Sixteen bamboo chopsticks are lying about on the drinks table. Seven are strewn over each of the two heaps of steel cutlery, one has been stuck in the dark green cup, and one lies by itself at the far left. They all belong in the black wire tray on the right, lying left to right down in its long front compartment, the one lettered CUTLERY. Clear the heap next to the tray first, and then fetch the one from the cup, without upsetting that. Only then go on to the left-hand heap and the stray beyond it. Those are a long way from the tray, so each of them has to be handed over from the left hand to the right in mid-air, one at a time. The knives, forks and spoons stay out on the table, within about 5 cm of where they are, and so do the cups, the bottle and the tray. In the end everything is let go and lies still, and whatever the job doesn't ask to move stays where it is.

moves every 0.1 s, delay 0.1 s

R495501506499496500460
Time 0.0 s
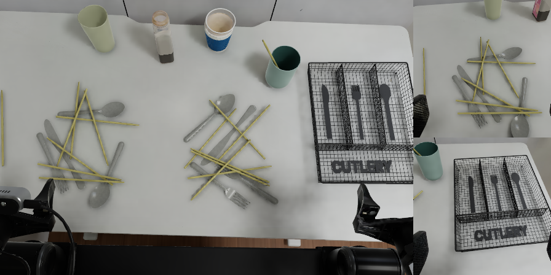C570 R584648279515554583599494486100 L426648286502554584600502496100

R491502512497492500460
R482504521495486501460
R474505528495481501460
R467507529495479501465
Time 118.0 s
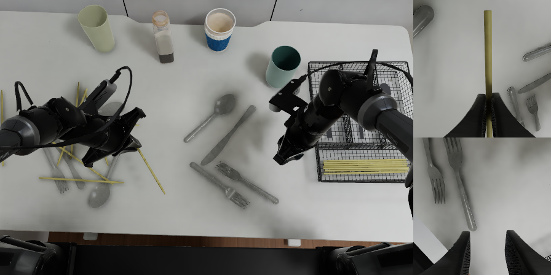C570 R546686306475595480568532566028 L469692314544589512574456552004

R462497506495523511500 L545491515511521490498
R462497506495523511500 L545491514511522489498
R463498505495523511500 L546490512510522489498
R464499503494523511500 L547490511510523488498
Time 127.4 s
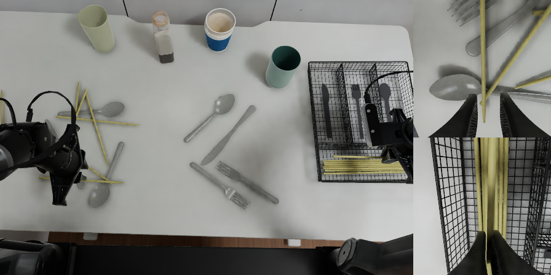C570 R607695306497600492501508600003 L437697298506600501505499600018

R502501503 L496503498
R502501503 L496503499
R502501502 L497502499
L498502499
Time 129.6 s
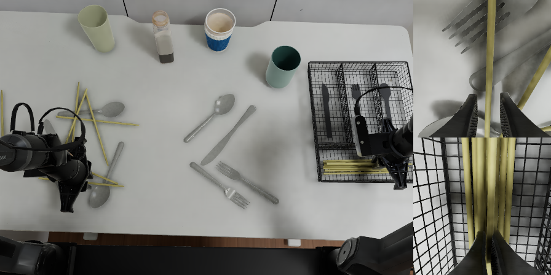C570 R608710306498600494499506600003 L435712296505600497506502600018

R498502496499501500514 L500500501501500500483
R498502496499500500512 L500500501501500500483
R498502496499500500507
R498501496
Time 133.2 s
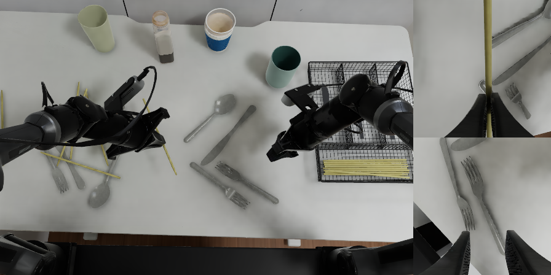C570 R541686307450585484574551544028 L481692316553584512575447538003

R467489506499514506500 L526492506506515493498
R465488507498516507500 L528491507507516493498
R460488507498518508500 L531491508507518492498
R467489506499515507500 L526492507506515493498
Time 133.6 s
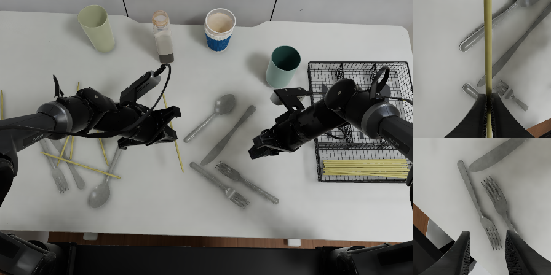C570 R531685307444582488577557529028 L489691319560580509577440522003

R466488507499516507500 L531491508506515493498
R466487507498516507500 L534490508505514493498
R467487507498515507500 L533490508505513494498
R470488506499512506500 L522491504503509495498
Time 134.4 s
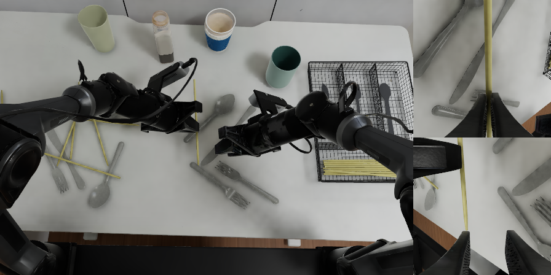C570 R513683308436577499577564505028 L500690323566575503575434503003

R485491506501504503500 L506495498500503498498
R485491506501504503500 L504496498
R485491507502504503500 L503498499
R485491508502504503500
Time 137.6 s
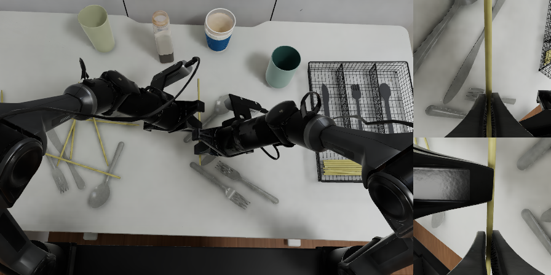C570 R501689310433574504574567506003 L502688323568574501574432501003

hold
L500499500500500500520
L499499500500500500520
R513500499500501500498 L488491499500499500513
R527502498 L477482498
R539504498497508496498 L466485495497492503500
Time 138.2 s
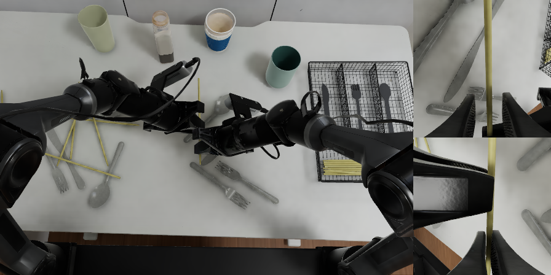C570 R502689310433574504574567505003 L501687322568574501574432500021

R544503498494514494498 L459492494494486507500
R544502497492519492498 L459501492492481509500
R544503499492522491498 L460505493492479511500
R544504500492523490498 L461507495493478511496
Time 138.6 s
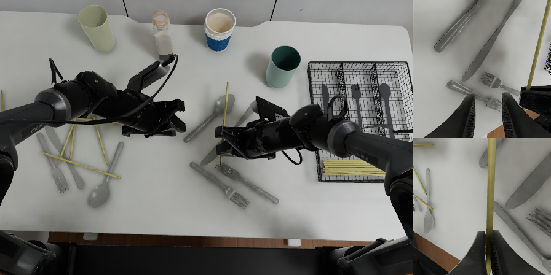C570 R514690310438578508577563488003 L490685320563578504577438513021

R544505500492523490498 L461508496494477511500
R543505500492523490498 L461509496494477511500
R543505499492523491498 L461509497494477512500
R544504499492524491498 L461509497494477512500
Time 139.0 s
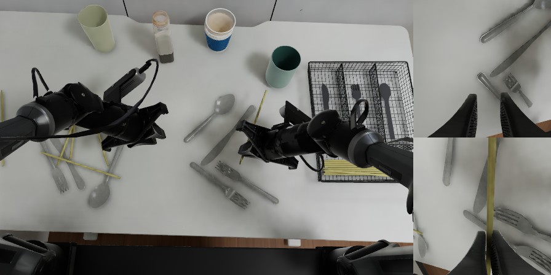C570 R527691310449585514576552462003 L478687316551586508579449535018

R544504499492524490498 L460508497494477511500
R544505499492524490498 L460508496494477511500
R543505499492523490498 L461508496494477511500
R543505498492523491498 L461508495494477511500
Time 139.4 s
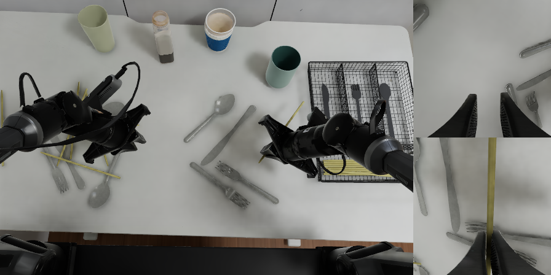C570 R540692309461591516568540439003 L467690314537592510575464556018

R543504497492523491498 L461508495495477511500
R542504496491523491498 L461508495495477511500
R542504495491523491498 L462508496495477511500
R542503496491523491498 L462508495495478511500
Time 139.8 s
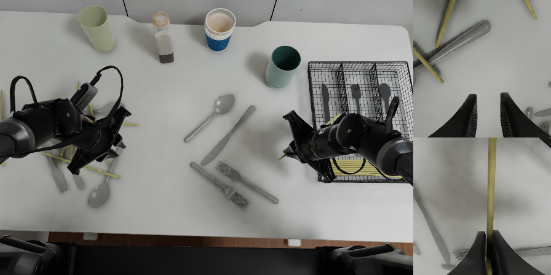C570 R553693309475596515553527420003 L455693311523597509563478574018

R541501499492523491498 L462508493494478511500
R541501500492522491498 L462509491494478511500
R541502499492522491498 L463509491493478511500
R539503498492521491498 L462510489493480510500
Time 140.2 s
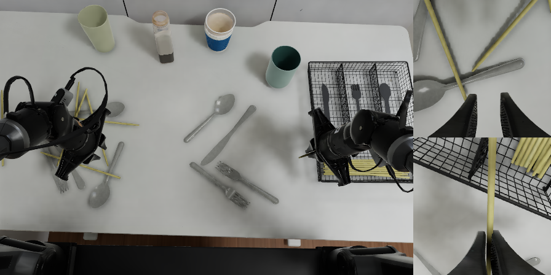C570 R566693308487599510533514407003 L444695310508599507547490588018

R535504497492519492498 L463510488493483508500
R529504498493516494498 L467510488494487506500
R525503498495512495498 L479508490496492504500
R521503497496509496498 L489506493498495502500
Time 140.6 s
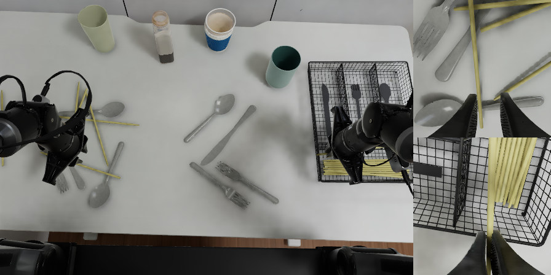C570 R577694308496600504514504401003 L433697308499600503532498595018

R519503497497507497498 L495504495498497501500
R516503497497506498498 L497504496
R514502497497504498498 L497503496
R512502497498504498498 L497503497
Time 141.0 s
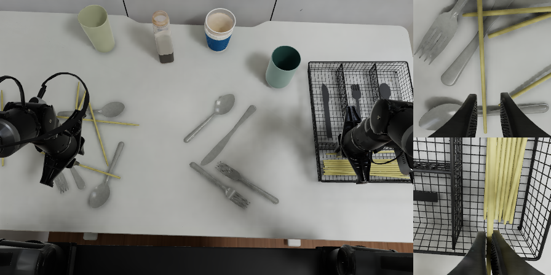C570 R582695308499600501506501400003 L432698308498600502531499595018

R511502497498503498498 L497502497
R511502498498504498498 L498502498
R511502498498503498498 L499501499
R508502498498502499498
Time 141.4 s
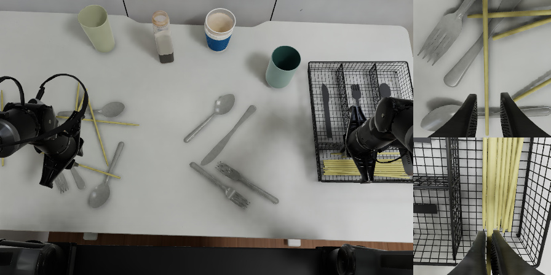C570 R585695308500600500502500400003 L431698307498600500530500596018

R505502497
R503501497
R502501497
R502501497
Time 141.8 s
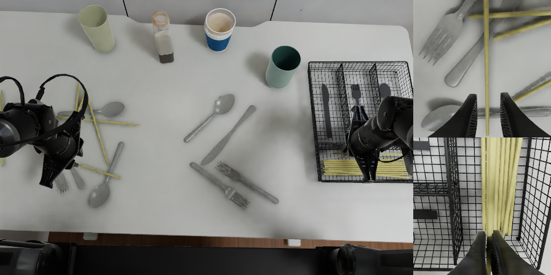C570 R586695308501600499501499400003 L431698307498600500529500596018

R502501498
R502501498
R501501498
R501501498
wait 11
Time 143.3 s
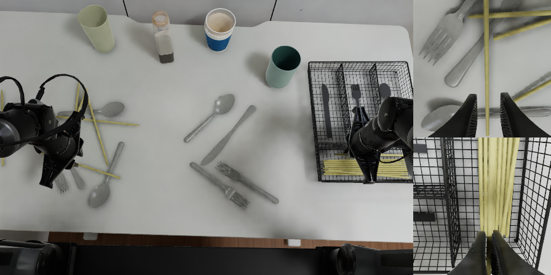C570 R587695307501600498501498400003 L431698307498600500529500596018

R500508500 L503515498
R500515501 L506529497
R500514502 L506526499
R500520505 L505528502
R500527505 L503532504
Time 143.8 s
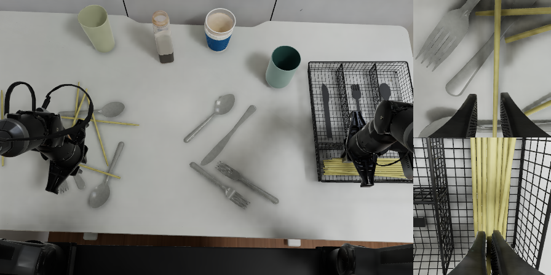C570 R586699306501600496501496400003 L432706305497600498529503596018

R500531504 L503524504
R501529505503501499498 L503512504
R501518506503501499498 L503503503
R501508506503501499498 L503500502
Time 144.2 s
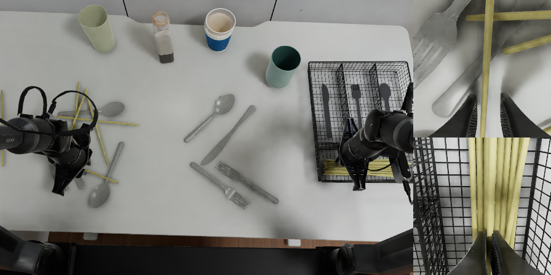C570 R586709306501600496501496400003 L432713305497600499529502596018

R500502505 L503500501
R500500504 L502500501
R499500503
R499500503
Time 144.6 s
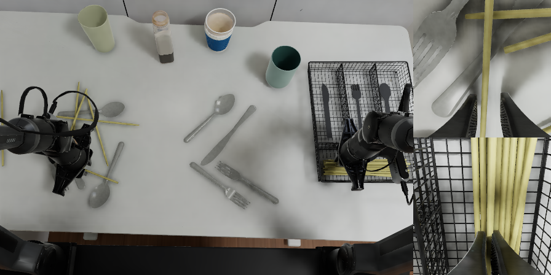C570 R587710306502600497501497400003 L432713305497600499529501596018

R499500502501500500514 L501500500501500500482
R500500502501500500512 L501500500500500500482
R500500501501500500507 L501500500500500500495
hold
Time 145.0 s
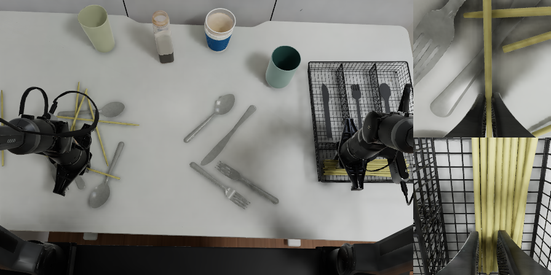C570 R587710307502600497500497400014 L432713305497600500529501596004

hold
hold
R500482500 L500489500
R500466500 L500478500
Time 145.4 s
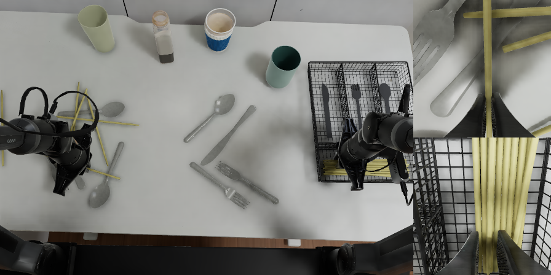C570 R587710307502600498500498400014 L432713306497600500530501596004

R489453500502495502500 L506464502502504498498
R478449501504491504500 L512454504504509495498
R467459502506484507514 L521460507506515493498
R462470502507480509514 L529468508507518491498
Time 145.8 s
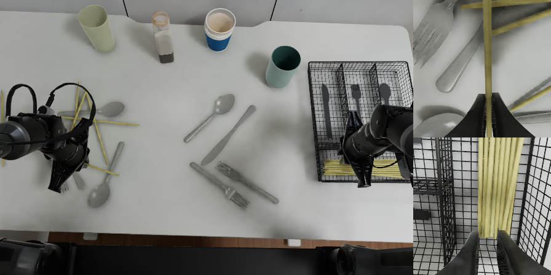C570 R583697307501600501506501400018 L435703306500600503534497594004

R459479503509478510507 L535478510507520490498
R458483502509477510500 L537482511508521489498
R457487500509477510500 L539484512509521489498
R457489500510477510500 L540485513510521489498
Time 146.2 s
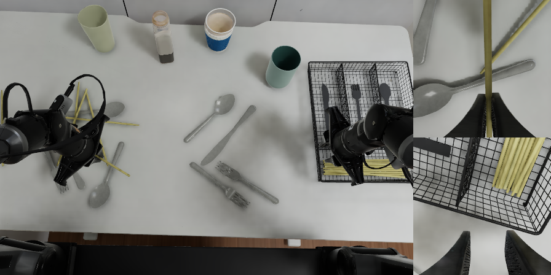C570 R571691307490599508530510405028 L446697308513599508553486584004

R457489501510477510500 L540487514510521489498
R457489503511478510500 L540488516511521488498
R457489503511478510500 L540489517511520488498
R457489503511478510500 L540491516510520489498
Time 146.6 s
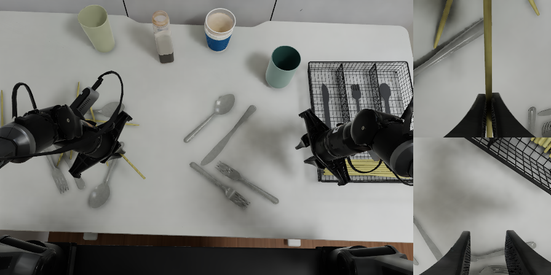C570 R558689307477597512551523417028 L459694311528595511568472568004

R457489503511477511500 L540491516510520489498
R457488503511477511500 L540491516510521489498
R456489502511477510500 L540491515511521489498
R456491502511478510500 L541491514510521489498
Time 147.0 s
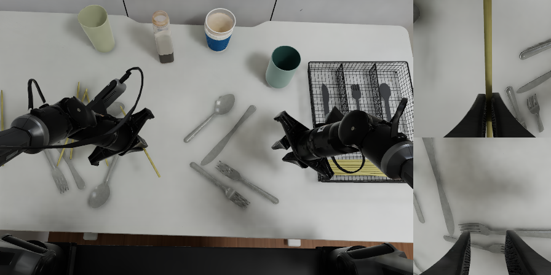C570 R544686308463592515567537436028 L472693315542590512576457549004

R457491503511478510500 L541491513510521489498
R457490505511478510500 L542490512509521488498
R456488505511478510500 L542489510509522488498
R456488506511477511500 L543489509509522488498
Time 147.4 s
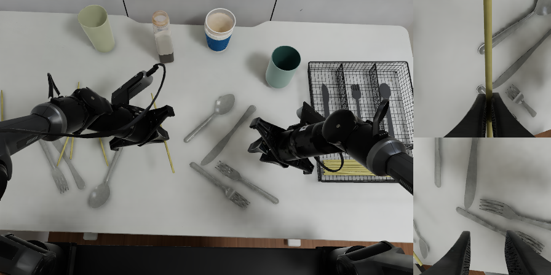C570 R531685307451586512576550459028 L484692319555583510579445526004

R458488505510479511500 L543489509508520489498
R462489504509481510500 L541489509506517490498
R467489502507484508500 L536490507505514491498
R471489502506487507500 L523491504503509494498
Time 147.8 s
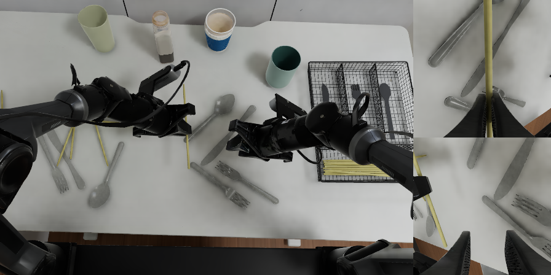C570 R519684309441580509578560482028 L497690322564577504576436506004

R475490502505490506500 L513493501502505496498
R478491501504492505500 L506493500501503497498
R480492501503494504500 L505494500501502498498
R483492501502495504500 L504494500
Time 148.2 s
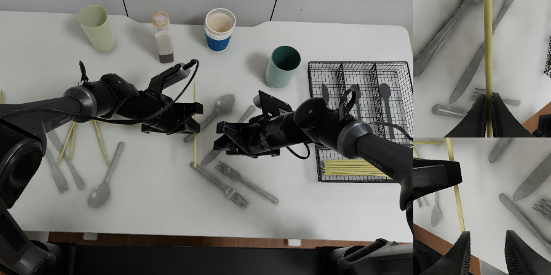C570 R513683309437578506577563493028 L501690323566575503575434502004

R484492502502495504500 L504494500
R485492502502496504500 L503494500
R485492502502496504500 L503496500
R486492501502496504500 L502497500
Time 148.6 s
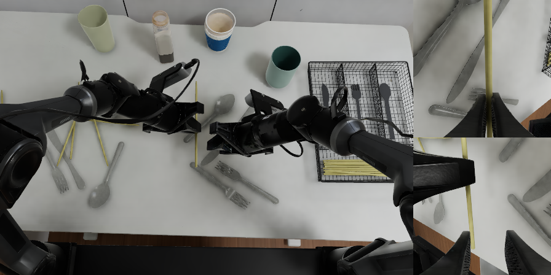C570 R509682309436577504577564497028 L501689322567574502574433501004

R489492502502497503500 L501498501
R491493502501498503500
R493493502501498503500
R494494501501498503500
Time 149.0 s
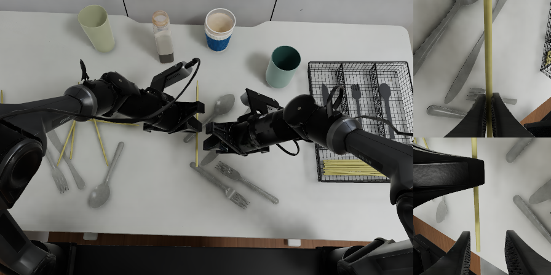C570 R508682309435576504576565499028 L502689323567574502574433501004

R494493501501499503500
R494493501
R495494501
R497496501
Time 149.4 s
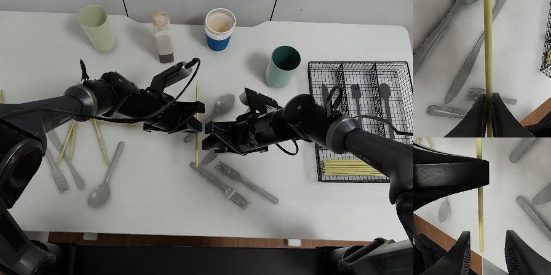C570 R507681309434575504575566499028 L502689323567574502574433501004

R498498500
hold
hold
hold
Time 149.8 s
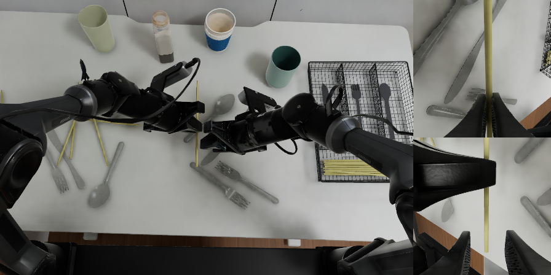C570 R506680310433574504574567500028 L502689323567574502574433501004

hold
R494507500
R486514500
R481521502501499499500
R480523504
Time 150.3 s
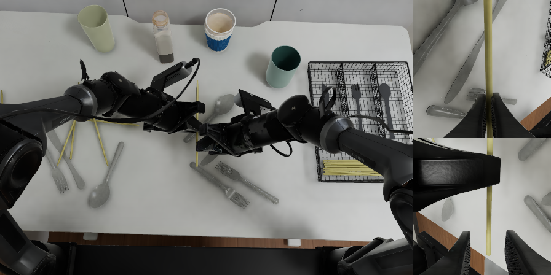C570 R503683309433574502574567500028 L502689323567574502574433501004

R487516505
R494508504
R499503504
R501502503
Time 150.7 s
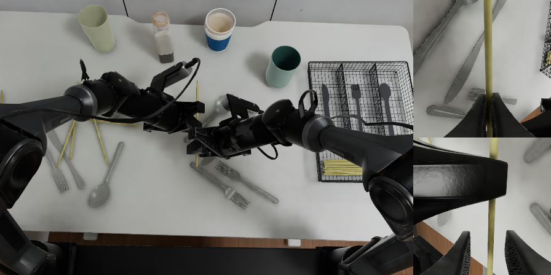C570 R499687309433574502574567501028 L502689323567574502574433501004

R501502503
R501502503
R501502502500501500473
R501501502500501500473
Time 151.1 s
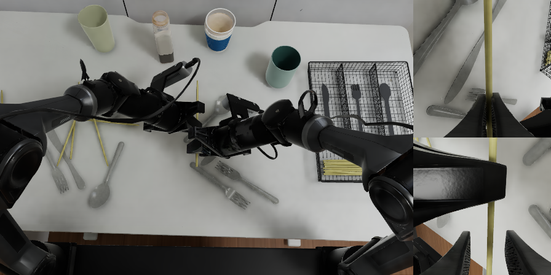C570 R499688309433574503575567501021 L502689323567574502574433501004

R501500501500500500487
hold
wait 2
L499500500500500500519
L499499500499500500519
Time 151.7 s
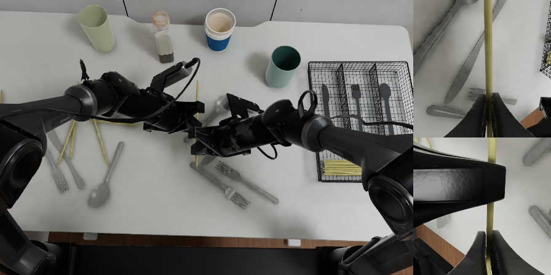C570 R499688310433574503574567501003 L502689323567574502574433501006

R513501499500501500498 L494494499500500500513
R525503499 L489489499
R538504497496508497498 L479488501
R543502495494514495498 L469490502500501503500
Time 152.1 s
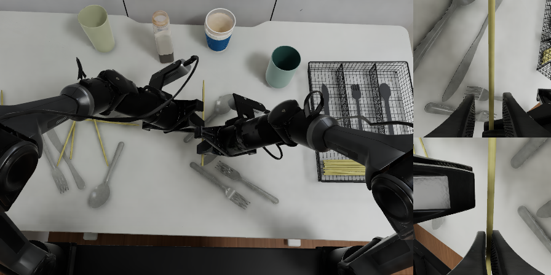C570 R504689310434575505575566500003 L501686323568573502573432500022

R530500495495511496498 L475496500499501503500
R530501496494514495498 L471501501500502507500
R533502497493517493498 L465504503501503510500
R540503497492521492498 L460506505503504513495
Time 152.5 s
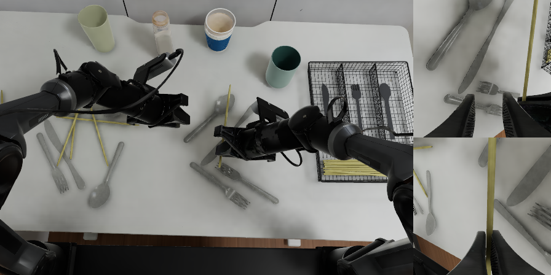C570 R514689309438578509577562485003 L492684324565576502576435499022

R543505496491522491498 L456507509504503514495
R544505496491522491498 L456508511504503514500
R543505496491523491498 L456508511504503514500
R543505496492523490498 L456508511504504514500
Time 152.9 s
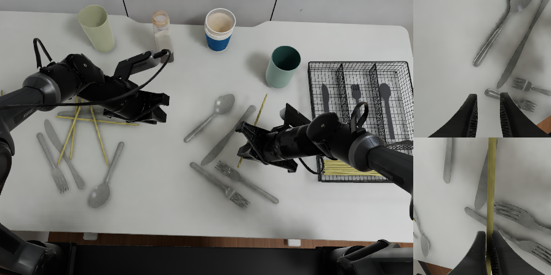C570 R527690308449585514575552460003 L479686328554584503584446493018

R543505496492523490498 L456509510504504514500
R544504497492523490498 L456509510504504514500
R544504496491523491498 L456509511503503514500
R543505495491523491498 L456509511503503514500
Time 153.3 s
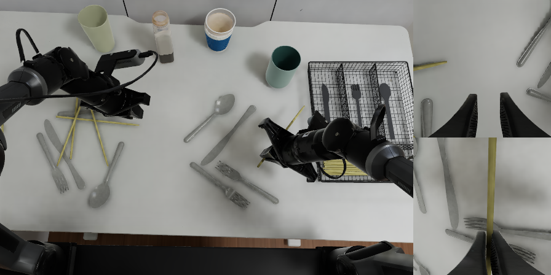C570 R540691307462591517567540437003 L465689331541591505591460486018

R543505494491522491498 L456510511503503514500
R543505492490522491498 L456511510503503515500
R543505491490522491498 L455513511503503515500
R542505491490522491498 L455513512503503515500
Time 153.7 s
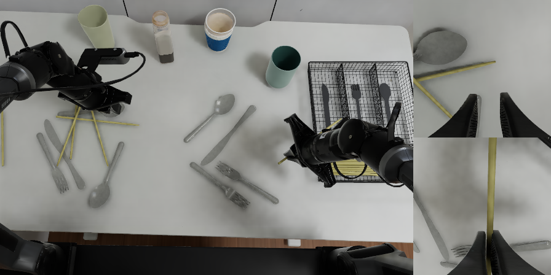C570 R554692307475596516552527419003 L451690335528596507595474481018

R542504493490522491498 L454514512503503515500
R542503494491523491498 L454513514504503514500
R542502496491523491498 L454513515505503514500
R541503495491522491498 L457512515505502512500
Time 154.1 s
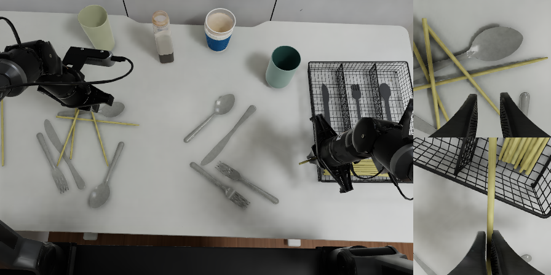C570 R567693305487599510532514406003 L437693338514599509597489477018

R537504495491520492498 L461511514504502510500
R529504494493515494498 L470509511503502507500
R524504495494511495498 L482507508502502504500
R520503495495508496498 L491505505501502502500
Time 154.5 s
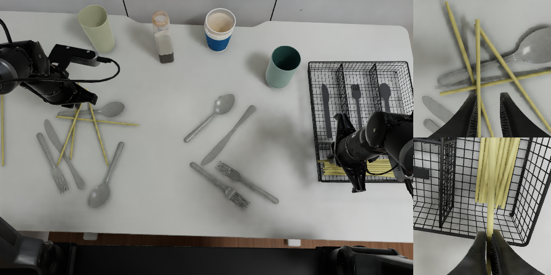C570 R578694304497600505513505401003 L427695341505599512597498475018

R518503495496507497498 L495505504
R516502495496506498498 L496505503
R514502496497505498498 L496505503
R512502496497504498498 L496505503
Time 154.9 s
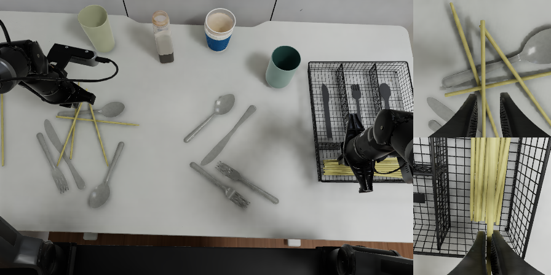C570 R583694304499600502506502400003 L426696342504599512597499475018

R511502496497504498498 L497503503
R511502496497504498498 L498501502
R510502496497504498498
R507502496497503499498
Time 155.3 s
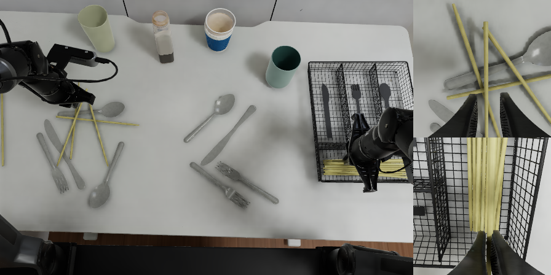C570 R586695304501600500503500400003 L425696342504599513597499474018

R505501496498502499498
R503501496
R502501496
R502501496
